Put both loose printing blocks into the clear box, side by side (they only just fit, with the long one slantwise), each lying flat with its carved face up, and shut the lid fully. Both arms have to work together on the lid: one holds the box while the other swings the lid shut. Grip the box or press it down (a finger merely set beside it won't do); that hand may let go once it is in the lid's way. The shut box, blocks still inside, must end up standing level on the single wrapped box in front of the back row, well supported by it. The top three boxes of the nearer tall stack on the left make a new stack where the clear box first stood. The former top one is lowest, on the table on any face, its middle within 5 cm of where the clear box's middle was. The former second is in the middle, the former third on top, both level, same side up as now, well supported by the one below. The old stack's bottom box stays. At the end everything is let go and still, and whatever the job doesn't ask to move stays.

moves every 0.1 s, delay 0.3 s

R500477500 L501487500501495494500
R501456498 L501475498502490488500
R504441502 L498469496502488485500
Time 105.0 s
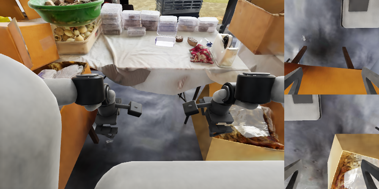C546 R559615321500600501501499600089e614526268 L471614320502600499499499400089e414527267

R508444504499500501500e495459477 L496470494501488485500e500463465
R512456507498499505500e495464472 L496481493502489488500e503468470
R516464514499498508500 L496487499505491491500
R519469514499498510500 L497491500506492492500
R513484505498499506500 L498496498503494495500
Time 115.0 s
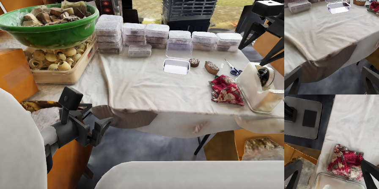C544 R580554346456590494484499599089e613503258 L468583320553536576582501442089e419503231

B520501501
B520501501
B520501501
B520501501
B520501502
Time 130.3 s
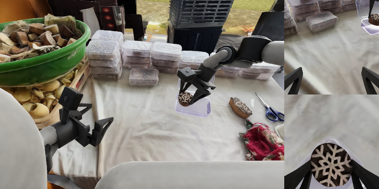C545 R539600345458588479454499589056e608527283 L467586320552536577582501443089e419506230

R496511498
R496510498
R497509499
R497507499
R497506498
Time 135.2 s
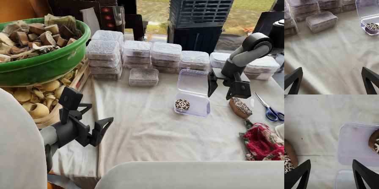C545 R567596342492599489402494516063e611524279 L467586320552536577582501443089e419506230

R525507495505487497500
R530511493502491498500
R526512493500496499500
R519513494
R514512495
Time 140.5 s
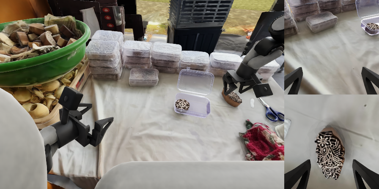C545 R591605356501600500401501485063e608532287 L467586320552536577582501443089e419506230

R501506499e498492499
R501504500
R501501504
R500504501
R500503501501500501494
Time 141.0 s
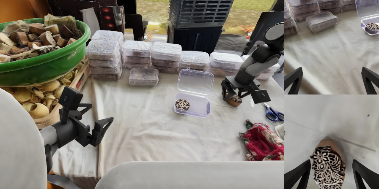C545 R591610354501600498401500485063e608532287 L467586320552536577582501443089e419506230

R499502500500500501494
R500502499500500500488e499496500
R500502499500500500488e499495500
R501500500500500500488
R501498502501501500488
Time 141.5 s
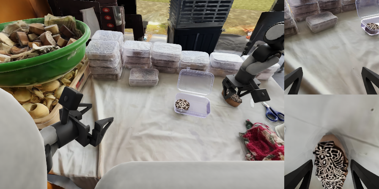C545 R592610355500600500401500485057e608532287 L467586320552536577582501443089e419506230

R500500500500500500488
R499500500500500500494
R500500499500500500494
R500500499500500500494
R500500500500500500504
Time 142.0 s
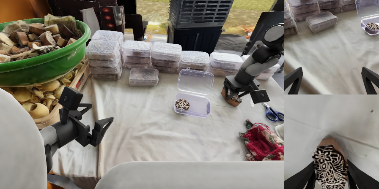C545 R592610355500600500401500486042e607531287 L467586320552536577582501443089e419506230

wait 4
R499480499
R499460499
R493459492501496499500
R489471482502494498500
R486488478500493499500
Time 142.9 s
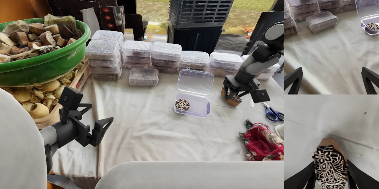C545 R590607354499600499401498485042e607529286 L467586320552536577582501443089e419506230

R486494479500493499500
R483495476501493499500e501482485
R482497474500492499500e500482485
R479495480501491500500
R476495484502491500500
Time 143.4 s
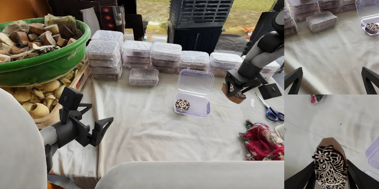C545 R583597345500600499403500475042e608519280 L467586320552536577582501443089e419506230

R476500481500491500500
R474503492500496499500
R472504503
R469504507
R481502505
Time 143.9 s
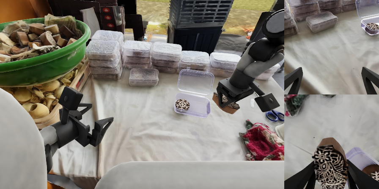C545 R571597334499600499408499461042e608514276 L467586320552536577582501443089e419506230

R487502506
R488503507
R486504507
R487503506
R491502505
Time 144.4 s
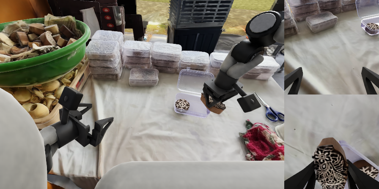C545 R561598336500600499408500461042e605514281 L467586320552536577582501443089e419506230

R493502504
R494501503
R495502503
R495501503
R496501503
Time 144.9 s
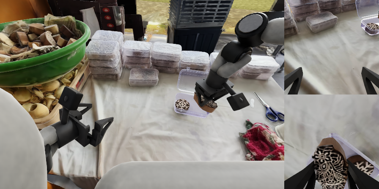C545 R556599338500600500408500460042e602515285 L467586320552536577582501443089e419506230

R496501503
R497501502
R498501501
hold
hold
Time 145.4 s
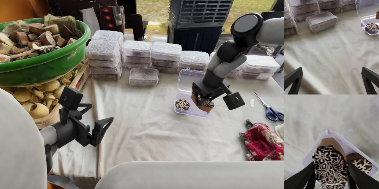C545 R554600340500600500408500460042e601515286 L467586320552536577582501443089e419506230

hold
hold
hold
hold
R499502501
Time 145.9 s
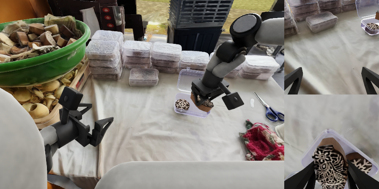C545 R553600340500600500408500460042e601515287 L467586320552536577582501443089e419506230

R499504501
R498505501
R498505501500501500500
R498506501
R500505500
R500505499
R501506499
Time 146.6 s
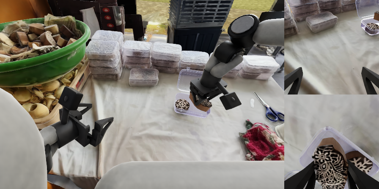C545 R552601341500600501408500461042e600516288 L467586320552536577582501443089e419506230

R500507499
R500507499
R500507499
R500506499
R499506499
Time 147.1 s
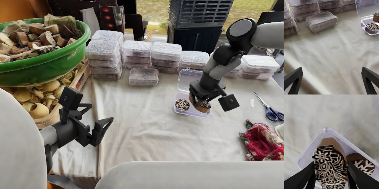C545 R552603341500600500408500462042e600517288 L467586320552536577582501443089e419506230

R499506500
R499507499
R500507499
R499506499
R498505499
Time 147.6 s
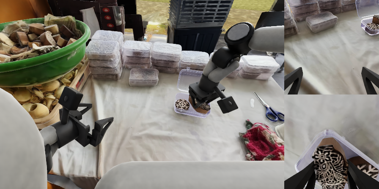C545 R553606341501600501408501462042e600519289 L467586320552536577582501443089e419506230

R498505499
R499506499
R499507499
R498507499
R498506499
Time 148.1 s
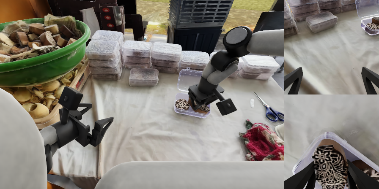C545 R553608341501600501408502462042e600520289 L467586320552536577582501443089e419506230

R499505499
R499504499
R499503500
R499502500
R500500500
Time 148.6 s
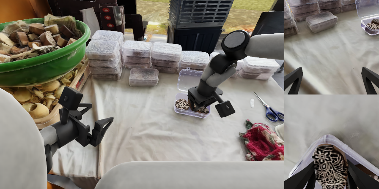C545 R553610341501600500408501461042e601521290 L467586320552536577582501443089e419506230

hold
hold
hold
R500500500500500500514
R500500500500500500508
R500500500500500500505
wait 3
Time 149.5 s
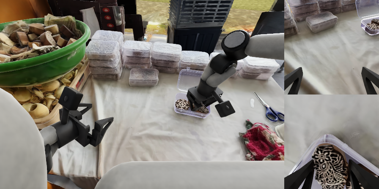C545 R553610341501600500408501462051e601521290 L467586320552536577582501443089e419506230

R500485500
R500470500
R500471501
R507485502498508500500
R510495499495515502500
R513498500494518502493
R511496501494519502493
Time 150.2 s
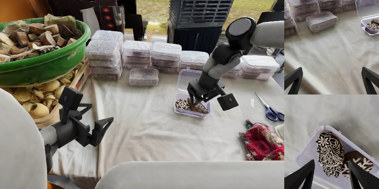C545 R551602341499600500407499463051e600517288 L467586320552536577582501443089e419506230

R511496503494519502493
R512497501494519502500
R512497501494519502495
R512496501494519502500
R512496502494519503495
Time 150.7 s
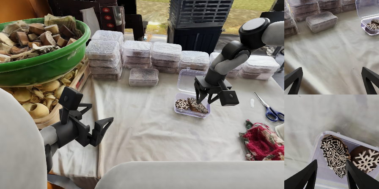C545 R555601341491599489401491493042e600514287 L467586320552536577582501443089e419506230

R512497501494519503500
R512497500493519502495
R512497500493519502500
R512496501494519502494
R512497500493519502500
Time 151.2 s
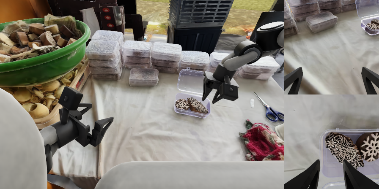C545 R559600341481597483404485524035e601513284 L467586320552536577582501443089e419506230

R512497500493519503495 L513502504499503500490
R512497501493519503500 L527505507499505500490
R512498500493519502495 L537506509499506499485
R511499499493519502500 L537506510500507500491
R510499499493519503495 L536506510499507500485
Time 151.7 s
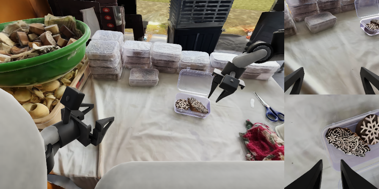C545 R564598342468593480420485558026e603513281 L469586321553536576582501442082e418507232

R510498500492519503500 L537506509499507500490
R508499500492519503495 L537506509499506500484
R508500499492518503500 L537506509499506500490
R507501499492518504494 L536506509499506500485
R506501500492519504500 L535507509499506500491
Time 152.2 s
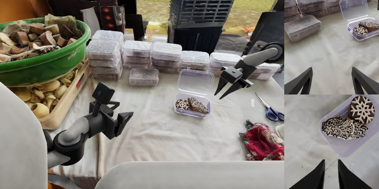C545 R568596344457589483442488581019e605512277 L484589325561537571576501435059e415512248

R507502501493518505500 L534508509499506500485
R508502503494517506500 L534508509499505500490
R510503509497517510500 L534508509499505501484
R511504515499516513500 L535508509498506501490
R512508519500516513500 L534507509499506500485
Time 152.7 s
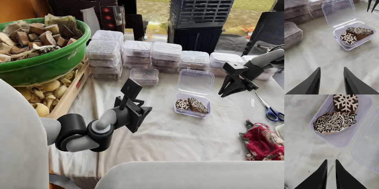C545 R572596345445583488474497597012e607513274 L504591331568537563568501426032e416521267

R508511520500515514500 L534506509499506500491
R504512521500515514495 L533510509499505501487
R504512521499515514495 L532510511499505500492
R501511522500514515500 L527515510499503500500
R501511523500514515500 L522518510e511529517
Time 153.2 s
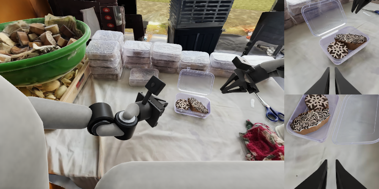C545 R577599355427569505503495600010e609519275 L520594335574538556560500420004e421529281

R492511518500510510496 L514518505e507527510
R484508513500506506500 L507515502
R483502510500503504500 L502512500
R484499507 L501508501
R487499504 L500505501
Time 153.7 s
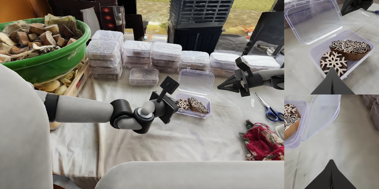C545 R579604364418553522525498597000e610529280 L531599341576537553557499418000e426540290

R487499503 L500505501
R489500502 L500504500e498510497
R491499502 L501503500e497511496
R492499502 L500505498
R492499501 L498504499
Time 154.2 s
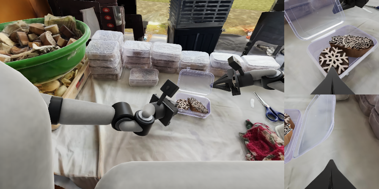C545 R572604368417550525528498596000e609530281 L531603341576538553557500418000e427542291

R492500500 L498505499
R492500501 L498505499
R493500501 L499505499
R495499500 L499504499e497508496
R497499499 L499503499e497507496
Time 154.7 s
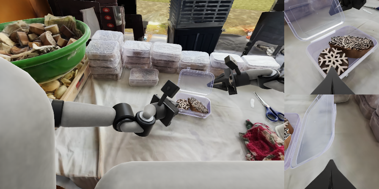C545 R569604369417550525528499596000e608530282 L532603341576537553557500418000e426545290

R498500499 L497507498
L498503500
L498503499
L498503499
L498503500
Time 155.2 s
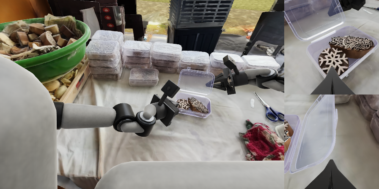C545 R568604369417550525528499596000e608530282 L532603341576537554558500418000e426547289

L498503500
L498502500
L499502500
R501490495 L499503500
R502480491 L499503500
R502473488 L498503500
R504474488 L499503500
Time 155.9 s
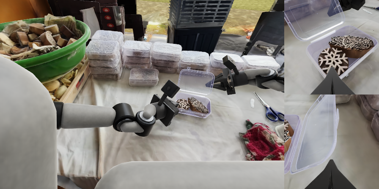C545 R568604369417550525528499596000e608530282 L532603341576537553557500418000e426547289

R499478483 L499503500
R497481481 L499503500e497509495
R497485479 L499503500e496511494
R497489478 L499504498
R497495476 L498503499
